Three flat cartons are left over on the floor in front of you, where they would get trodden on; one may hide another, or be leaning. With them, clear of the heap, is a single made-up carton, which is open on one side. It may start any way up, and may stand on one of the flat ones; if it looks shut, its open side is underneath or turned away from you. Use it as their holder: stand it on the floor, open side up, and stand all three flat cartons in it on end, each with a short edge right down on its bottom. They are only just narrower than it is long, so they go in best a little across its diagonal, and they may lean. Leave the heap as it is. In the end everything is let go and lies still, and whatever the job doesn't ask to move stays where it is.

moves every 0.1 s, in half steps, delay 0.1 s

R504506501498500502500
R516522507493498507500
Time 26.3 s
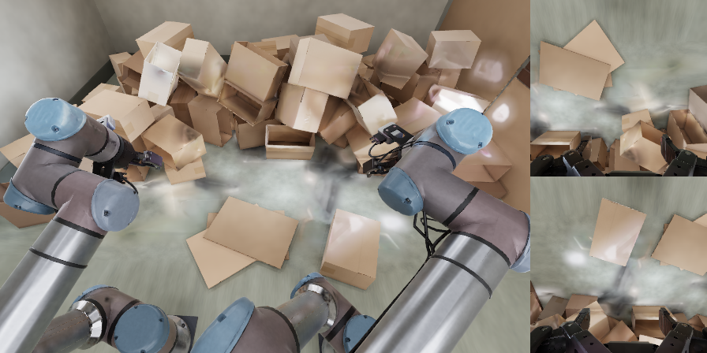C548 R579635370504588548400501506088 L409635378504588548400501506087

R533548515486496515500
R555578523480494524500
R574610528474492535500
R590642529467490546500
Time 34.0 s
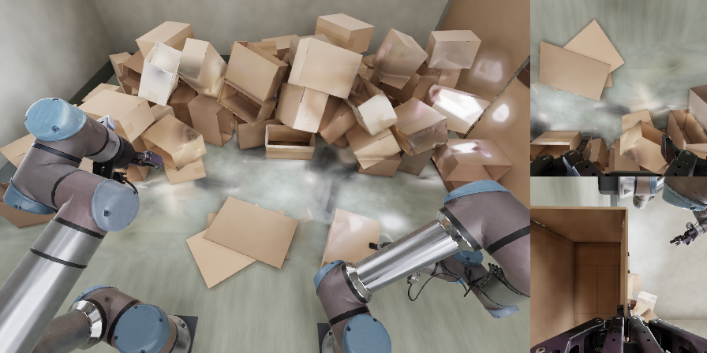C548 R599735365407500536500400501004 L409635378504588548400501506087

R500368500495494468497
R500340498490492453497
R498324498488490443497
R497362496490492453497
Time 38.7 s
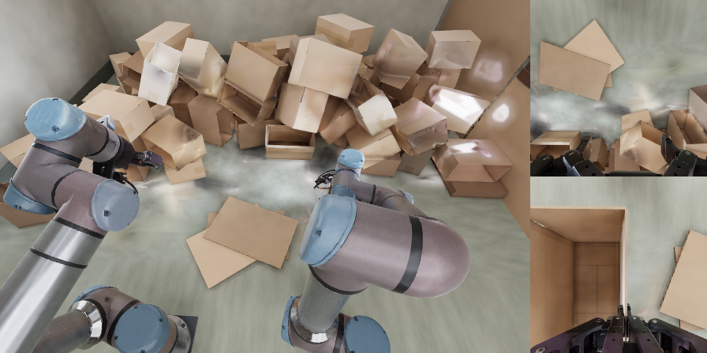C548 R563721392500600500400500505004 L409635378504588548400501506087

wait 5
R502504500
R502510500
R502514500
R502516500
R502514500500502500497
R502514500
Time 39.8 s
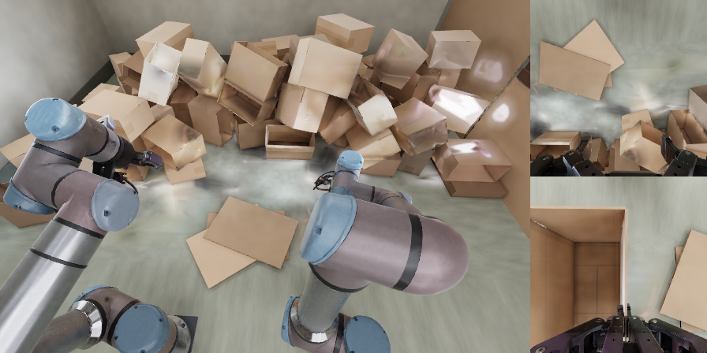C548 R563723392500600500400500505004 L409635378504588548400501506087

R502512500
R502512500
R502512500
R502512500
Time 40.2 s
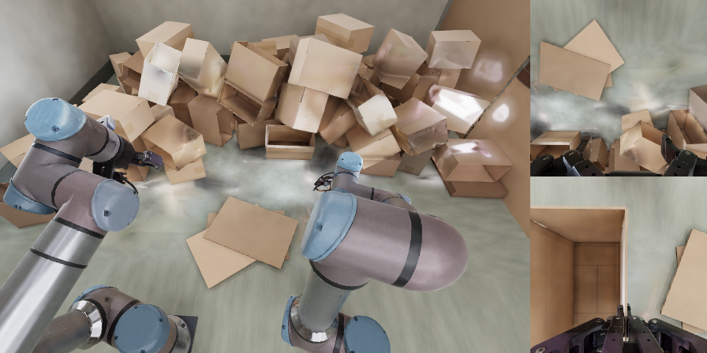C548 R563725392500600500400500506004 L409635378504588548400501506087

R502510500
R502510500
R502508500
R502508500
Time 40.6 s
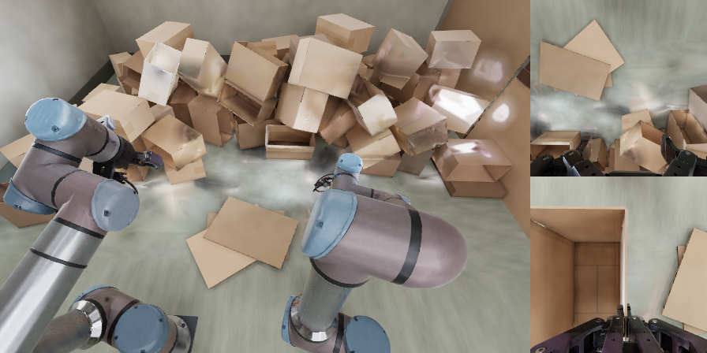C548 R563726392500600500400500506004 L409635378504588548400501506087

R502508500
R502508500
R502508500
R502508500
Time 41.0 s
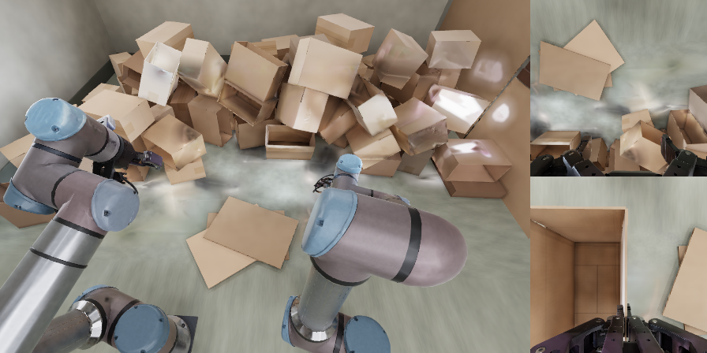C548 R563727392500600500400500506004 L409635378504588548400501506087

R500508500
R500508500
R500508500
R500506500
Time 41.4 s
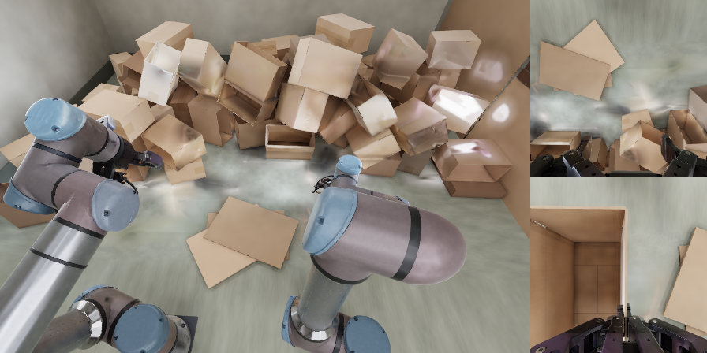C548 R563728392500600500400500506004 L409635378504588548400501506087

hold
hold
hold
hold
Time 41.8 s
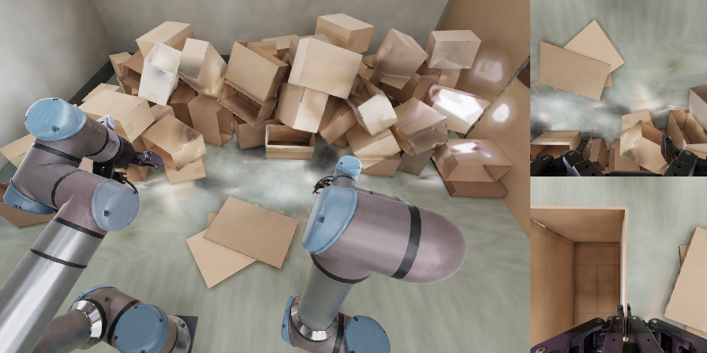C548 R563729392500600500400500506004 L409635378504588548400501506087

hold
R500498500502500500527
R500498500502500500527
R500498500502500500527
R500498502502500500527
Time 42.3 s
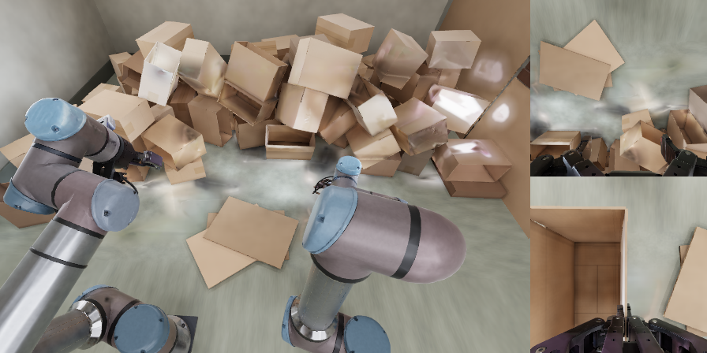C548 R563729392500600500400500506009 L409635378504588548400501506087

R500498502500500500521
R500498502500500500507
R500500500
hold
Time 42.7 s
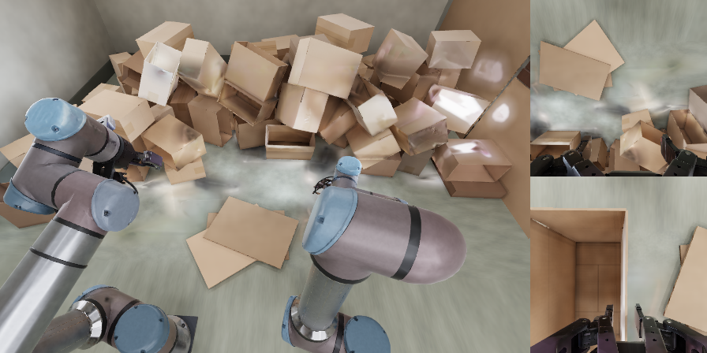C548 R563729392500600500400500506031 L409635378504588548400501506087

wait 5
R500480500500500500510
R500460500500500500510
R502418500500500500530
R502384500500500500530
R465374496500518502540
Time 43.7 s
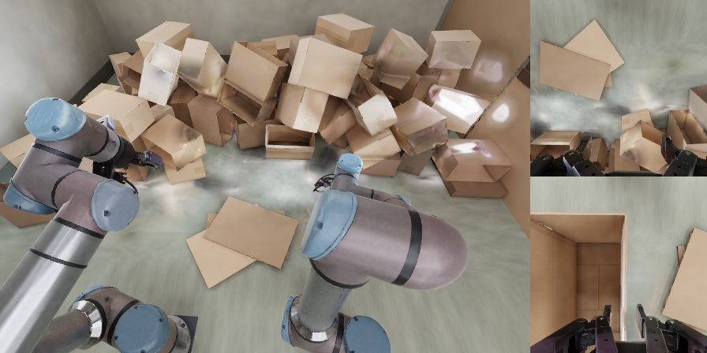C548 R564724392500600500400500506038 L409635378504588548400501506087

R427374490501534506540
R392382486502548510540
R369388482502558512527
R394416486502546510521
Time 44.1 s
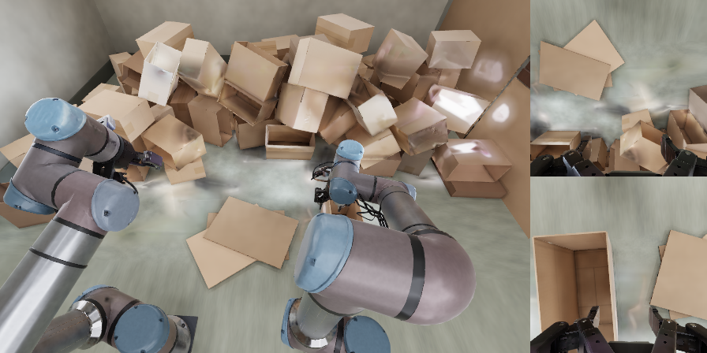C548 R557709391498600501402498517073 L409635378504588548400501506087

R425444489499532506510
R456468493499518504500
R477484496500510502500
R487492498
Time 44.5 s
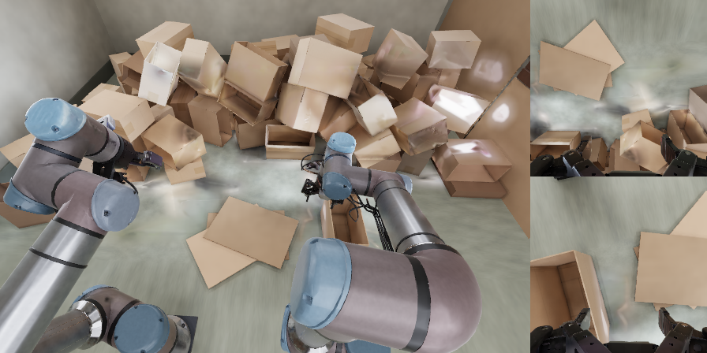C548 R546701390495600501406494533088 L409635378504588548400501506087

R494496499
hold
hold
hold
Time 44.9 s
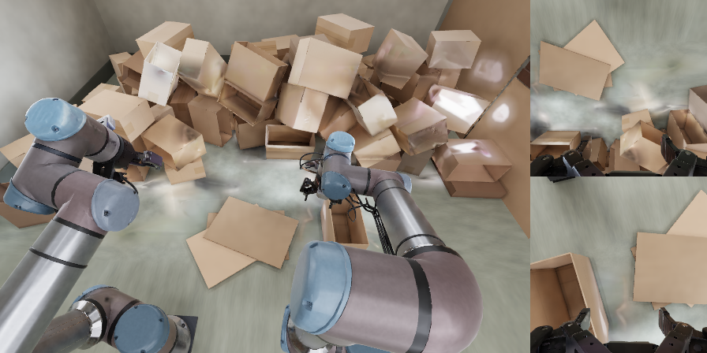C548 R545700390494600502406494534088 L409635378504588548400501506087

hold
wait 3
L503504508500498498500
L513518526495492497500
L526540554492484491500
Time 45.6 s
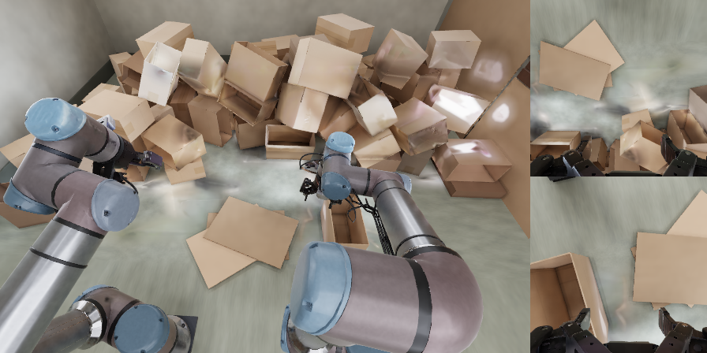C548 R545701390494600502406494534088 L409635378504588548400502505087

L542572588486474488500
L558608622481462483500
L570650648476450480500
L580690667472440477500
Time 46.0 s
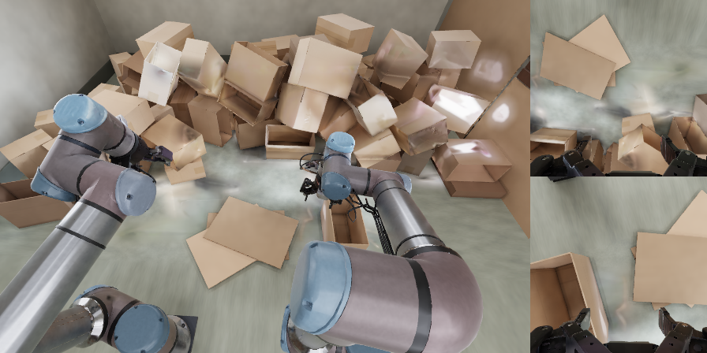C548 R546701390494600502406494534088 L415644389503590543400507493087

L563660631477452482500
L564692633474446480500
L563726629472440480500
L550688599477450486500
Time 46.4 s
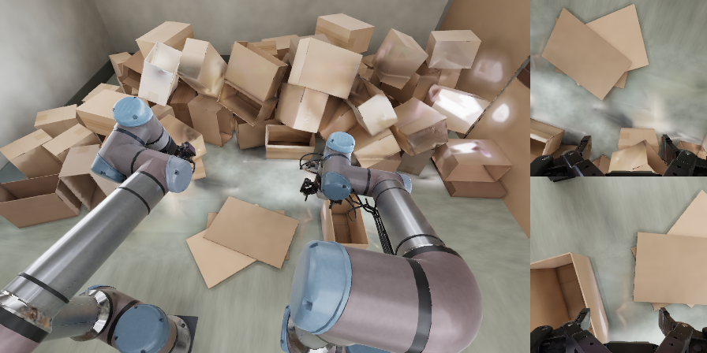C548 R546701390494600502406494534088 L423666407503594534406514470087

L550728599473442484500
L548762589471434487500
L536716567476448490500
L535748559474440490500
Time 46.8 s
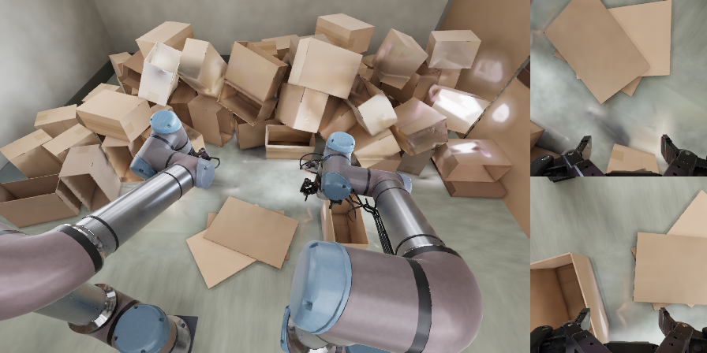C548 R546701390494600502406494534088 L429689418502597525415515449087

L528770542472436491500
L519718529479448494500
L515740516477444494500
L510746500477444496500
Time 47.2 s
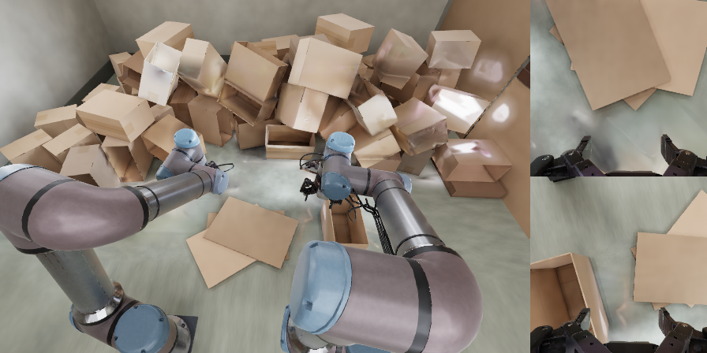C548 R546701390494600502406494534088 L433722424501599514433511427087

L506752487477442496500
L502742475477444498500
L499708470480452499500
L497656472486464500500
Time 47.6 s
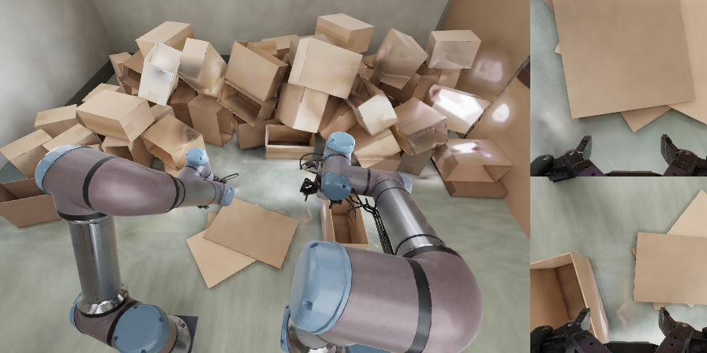C548 R546701390494600502406494534088 L433747424500600505449505414087

L496602478490476500500
L498560486494486499500
L499532492496492501500
L499516494
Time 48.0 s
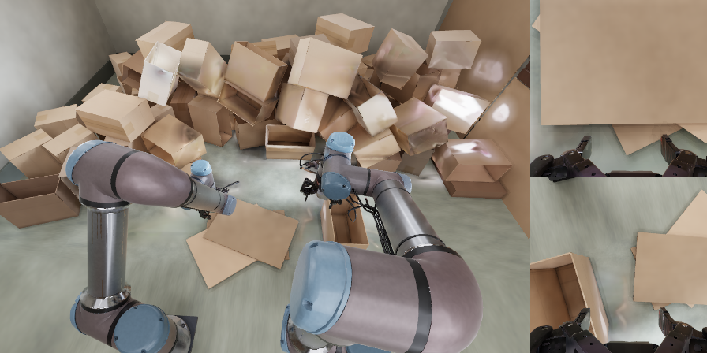C548 R546701390494600502406494534088 L433762421500600500460500408087

L500508498
L500504498
hold
hold
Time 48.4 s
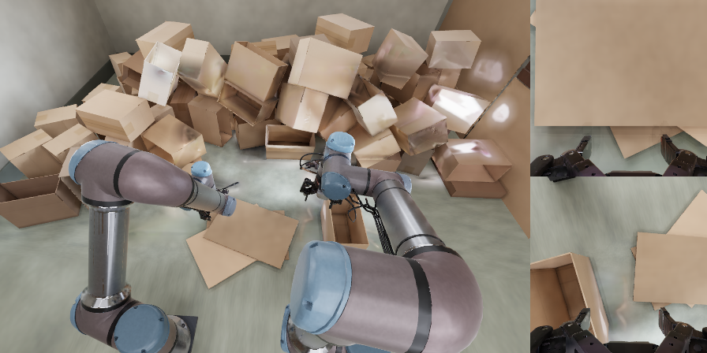C548 R546701390494600502406494534088 L433763420500600500461499408087

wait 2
R496508503
R488534512500504500500
R475572523500508500500
R458618530498514502500
R440658531499518504500
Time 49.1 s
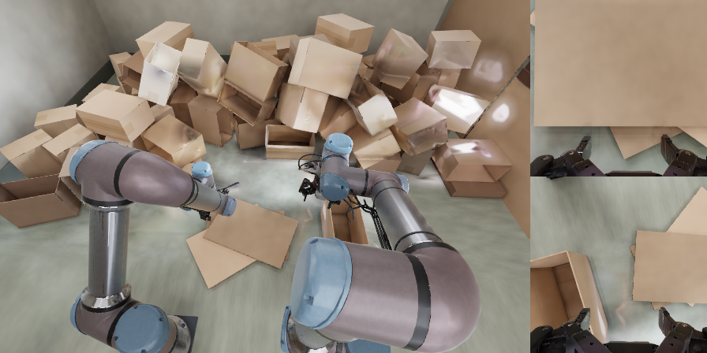C548 R544705392495600503407494536088 L433764420499600500461499408087

R423692525499522504500
R409716512499526506500
R400726495501528506500
R396724475499528506500
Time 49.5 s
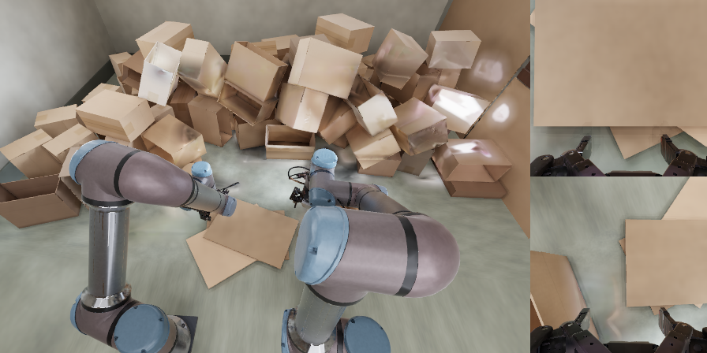C548 R535728395493600503411492544088 L433764420499600500461499408087

R399710459499526506500
R408686447499524504500
R423654444499520504500
R443614451498516502500
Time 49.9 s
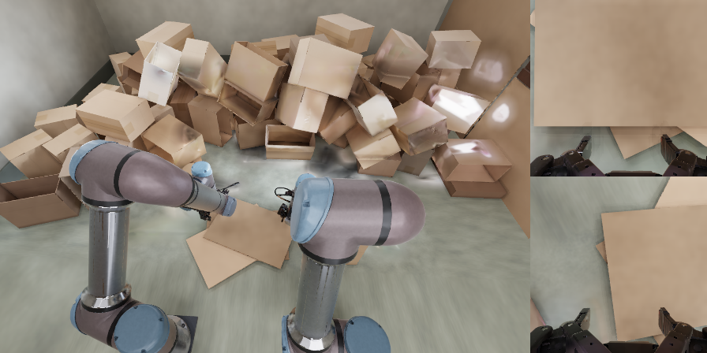C548 R523753391491600504416490553088 L433764420499600500461499408087

R463574464498510502500
R478544477498506502500
R487524486
R495512493
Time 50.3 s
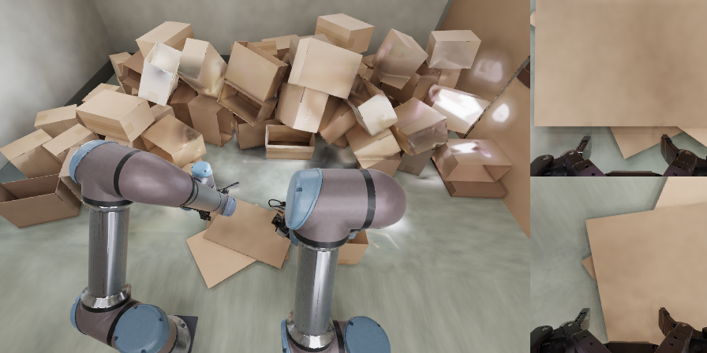C548 R519761387490599504418490557088 L433763420499600500461499408087

R497508494
R499504496
R499504496
hold
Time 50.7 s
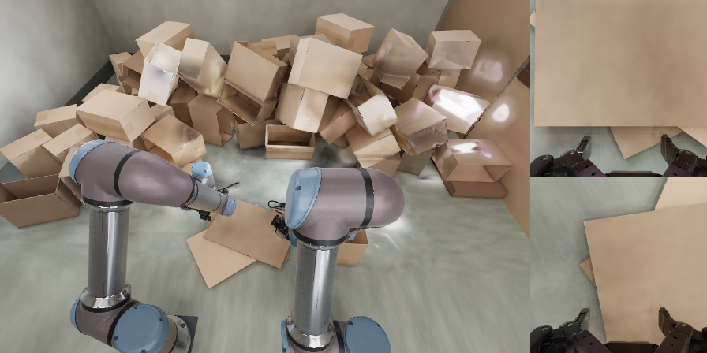C548 R518762387490599504419490557088 L433763420499600500461499408087

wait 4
R500500502 L500502500
R500502502 L500504500
R500504500 L498506500
R500506500 L498508500
R500508502 L498510500
R500508500 L498510500
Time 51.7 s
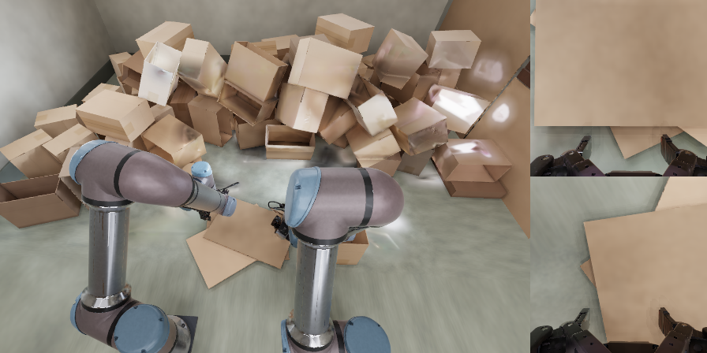C548 R518763386490599504419490557088 L433764420500600500461500408087

R500508500 L500510500
R500506500 L500510500
R500506500 L500510500
R500508500 L498510500
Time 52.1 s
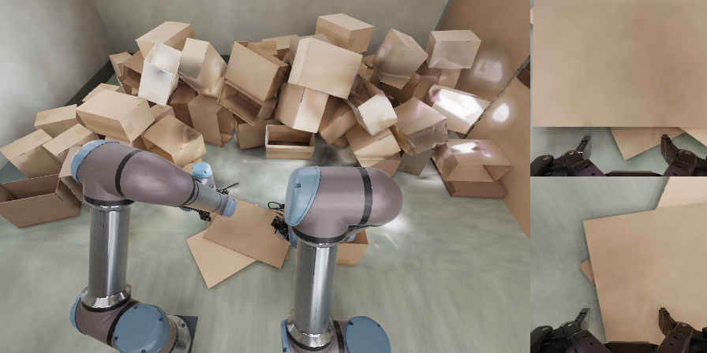C548 R518763386490599504419490557088 L433765420499600500461500408087

R500508500 L498510500
R500508500 L498510500
R500508500 L498510500
R500508500 L500508500
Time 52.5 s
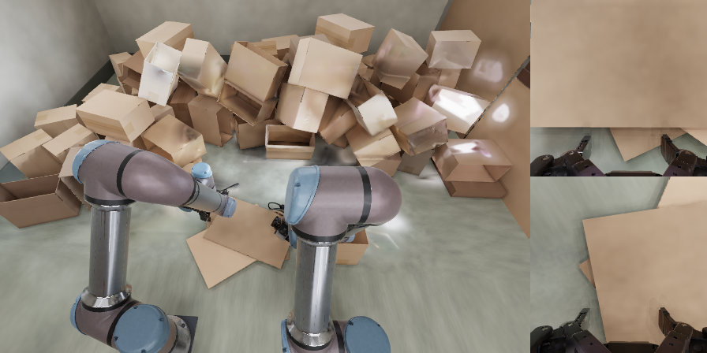C548 R518764386490599504419490557088 L433766420499600500461500408087

R500506500 L500508500
R500504500 L500510500
L500510500
R500502500 L498510500
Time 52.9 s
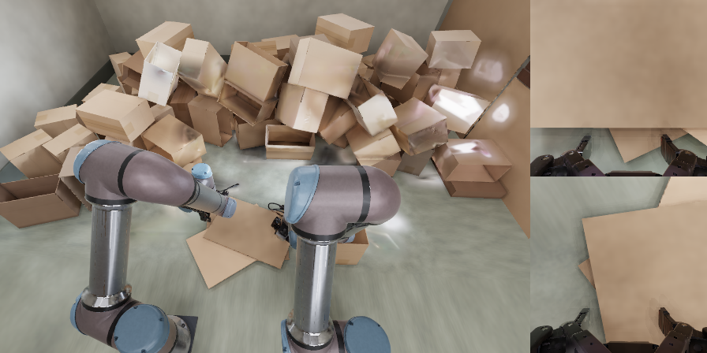C548 R518765386490599504419490557088 L433766420499600500461500408087

L498510500
L498510500
L498508500
R500502500 L500508500
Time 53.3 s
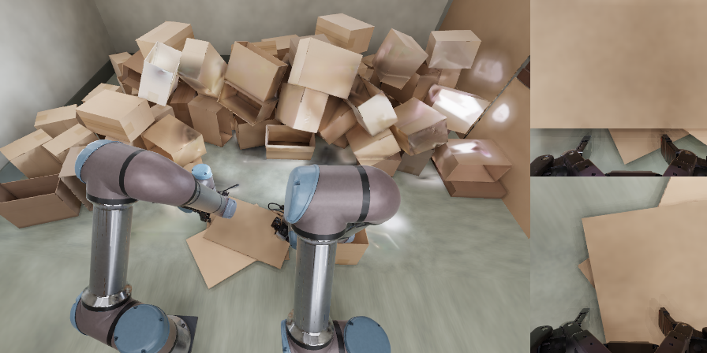C548 R518765386490599504419490557088 L432767420499600500461500408087

L500508500
R500504500 L500508500
L500508500
R500504500 L500508500
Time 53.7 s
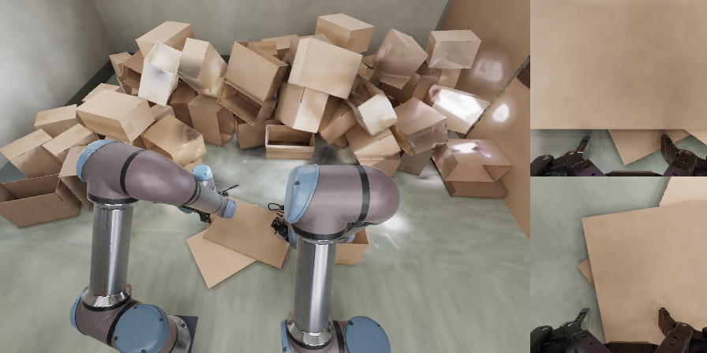C548 R518766386490599504419490557088 L432768420499600500461500408087

L500508500
R500504500 L500508500
L500508500
L500508500
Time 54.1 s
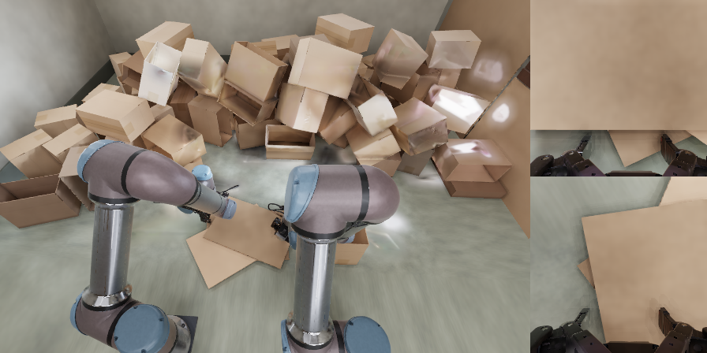C548 R518766386490599504419490557088 L432769420499600500461500408087

R500504500 L500506500
L500506500
L500506500
R500504500 L500508500
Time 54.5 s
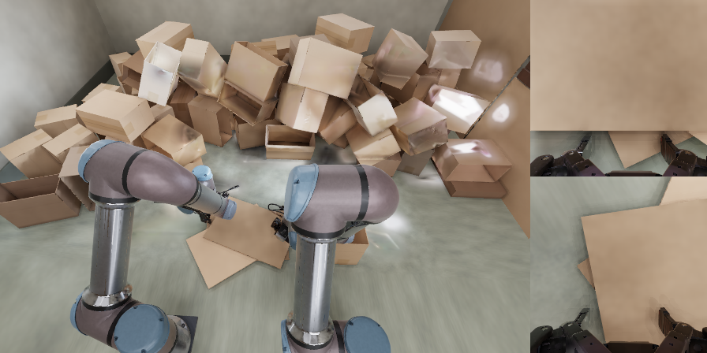C548 R518767386490599504419490557088 L432769420499600500461500408087

L500508500
L500508500
L500500500
hold
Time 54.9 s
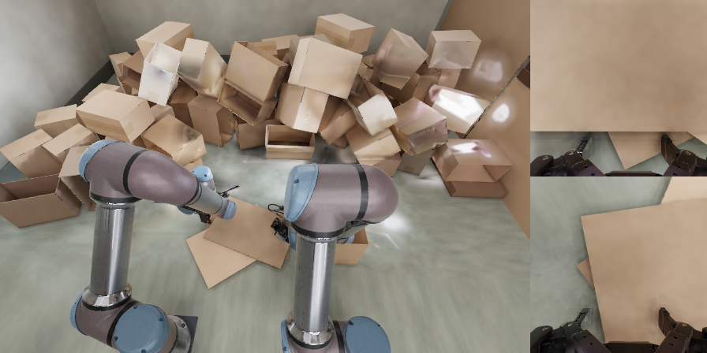C548 R518767386490599504419490557088 L432770420499600500461499408088

L500498500
L500496498
L500494498
L500492498
L499492496
L500492498
L500494498
L500494498
L500496500
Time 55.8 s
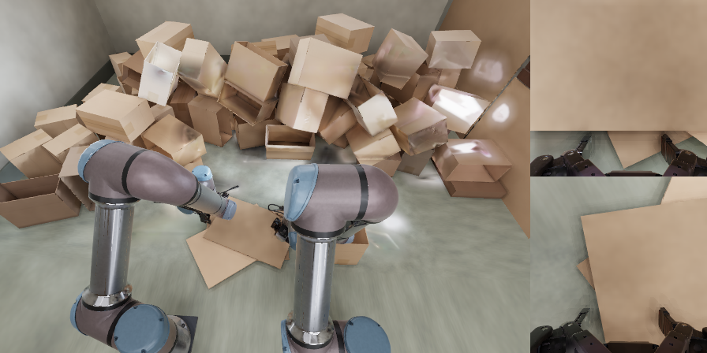C548 R518767386490599504419490557088 L432769420499600500461499408088

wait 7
R500502500
hold
hold
R500504500
R500504500
R500506500
R500506500
R500504500
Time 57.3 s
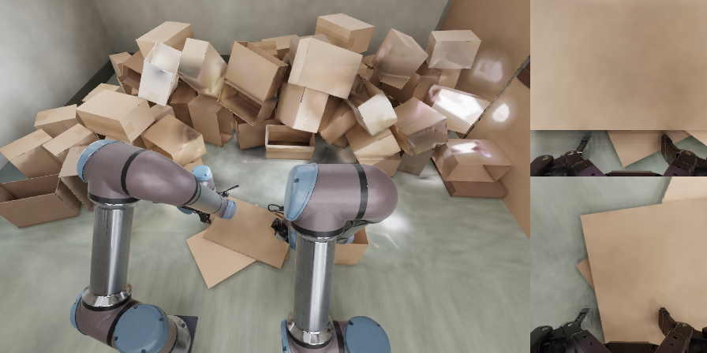C548 R518768386490599504419490557088 L432769420499600500461499408088

R500504500
hold
hold
R500502500
R500504500
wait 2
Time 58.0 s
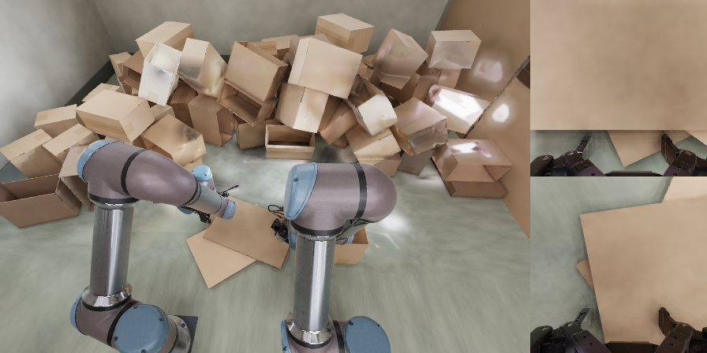C548 R518768386490599504419490557088 L432769420499600500461500408088

R500500500
hold
R500498500
R502496498
R502494498
R501492496
R501494496
R502494498
R502496498
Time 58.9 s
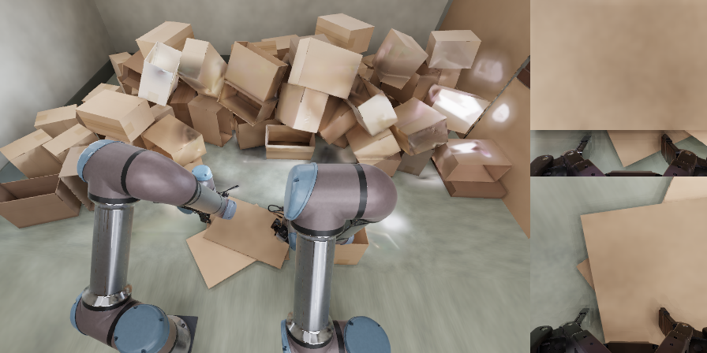C548 R518768386490599504419490557088 L432769420499600500461499408088

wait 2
R502500500 L500502498
R500502500 L500504498
R498502500 L502504498
R494502503 L504504497
R492502503 L506504497
R490502504 L506502497
R490502504 L506502497
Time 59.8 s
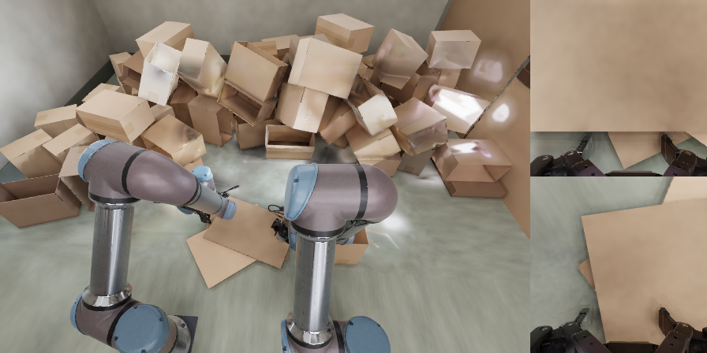C548 R518768386490599504419490557088 L433769420499600500461500408088

R490504504 L506502497
R492504503 L506502497
R492504503 L506502497
R490502504 L506500497
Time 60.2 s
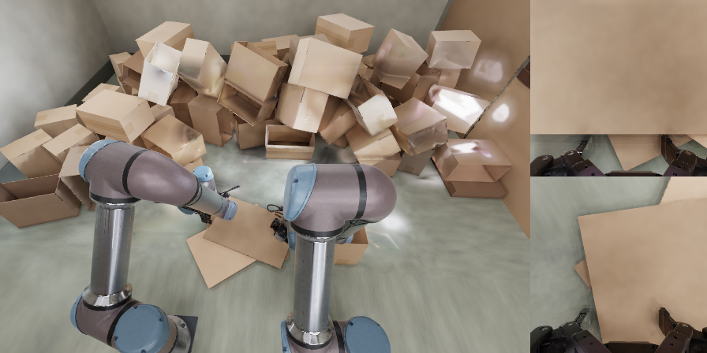C548 R517768386490599504419490557088 L434769420499600500461500408088

R490502504 L506500497
R490502504 L506500497
R490502504 L506500497
R491502506 L506500497
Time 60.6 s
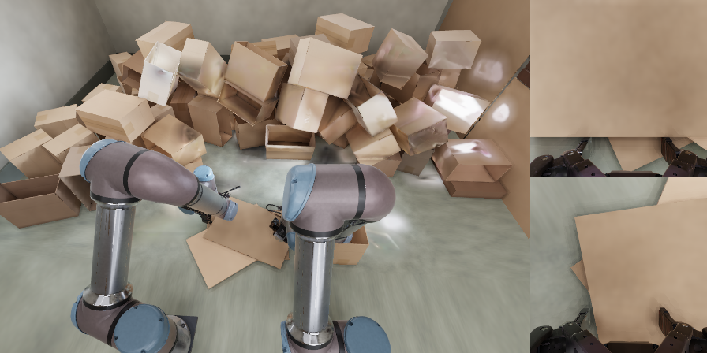C548 R516768387490599504419490557088 L434769420499600500461499408088

R491502506 L506500497
R492502503 L504500497
R494504503
R496504501
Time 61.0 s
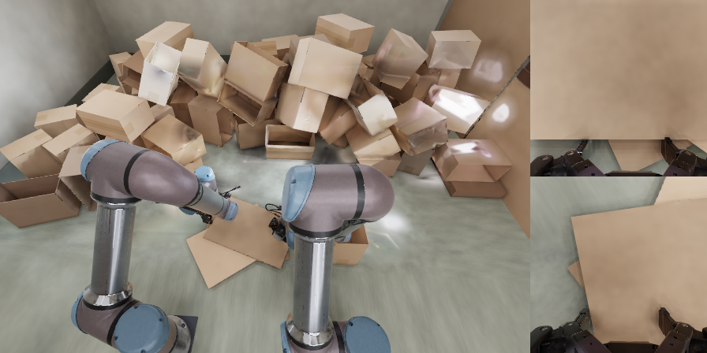C548 R515768387490599504419490557088 L435769419499600500461499408088

R498504500
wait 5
R494492501487498506500
R492486499471498511500
R489474498456496518500
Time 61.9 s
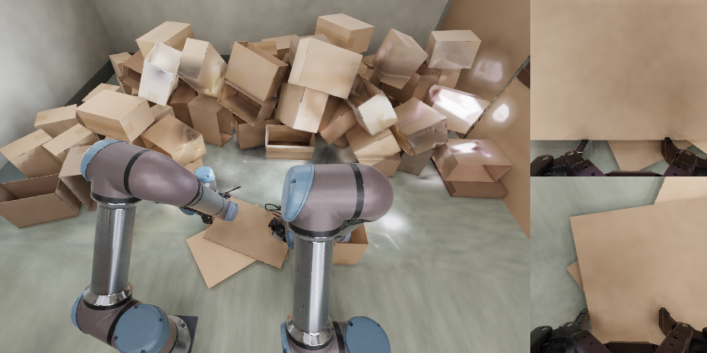C548 R515768387489599501418491557088 L435770419499600500461499408088

R489464498447494523500
R489452496442494526500
R487444494440494529500
R485438495440494529500 L504498501
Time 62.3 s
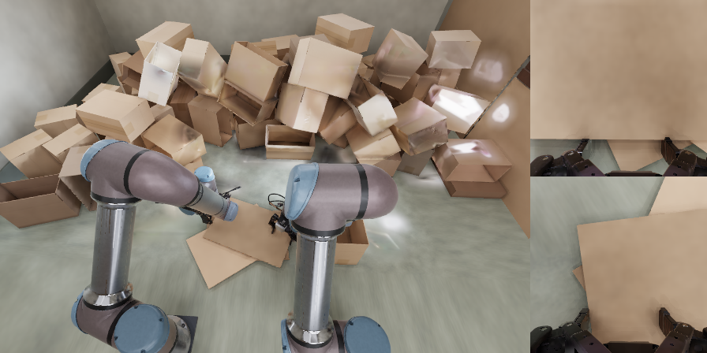C548 R514764386481596478418497557088 L434770419499600500461499408088

R485436495438494529500 L504498501
R483426495450490537500 L504498501
R481418497459488546500 L504498501
R478396500481488554500 L504498501
